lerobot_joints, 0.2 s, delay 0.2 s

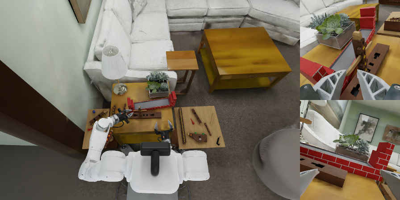R joints -88 -86 51 -34 -25 -52 -51, 428 -93 55, 98 15 11, 12 -95 29, 108. L joints 96 -51 -87 -90 -10 4 -46, 482 182 165, 60 -64 -47, -78 -60 -18, 18. Camera -98 8 1389, 50 1 -87, 0 -100 -1
{"right_j1.pos": -87.7, "right_j2.pos": -86.1, "right_j3.pos": 50.7, "right_j4.pos": -34.0, "right_j5.pos": -24.7, "right_j6.pos": -52.3, "right_j7.pos": -50.7, "right_grip.pos": 100, "left_j1.pos": 95.8, "left_j2.pos": -50.9, "left_j3.pos": -86.8, "left_j4.pos": -89.9, "left_j5.pos": -10.0, "left_j6.pos": 4.0, "left_j7.pos": -45.7, "left_grip.pos": 17}

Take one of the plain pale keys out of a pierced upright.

{"right_j1.pos": -87.7, "right_j2.pos": -86.1, "right_j3.pos": 50.7, "right_j4.pos": -34.0, "right_j5.pos": -24.7, "right_j6.pos": -52.3, "right_j7.pos": -50.7, "right_grip.pos": 100, "left_j1.pos": 77.3, "left_j2.pos": -46.0, "left_j3.pos": -75.8, "left_j4.pos": -82.7, "left_j5.pos": -4.2, "left_j6.pos": 9.1, "left_j7.pos": -60.3, "left_grip.pos": 16}
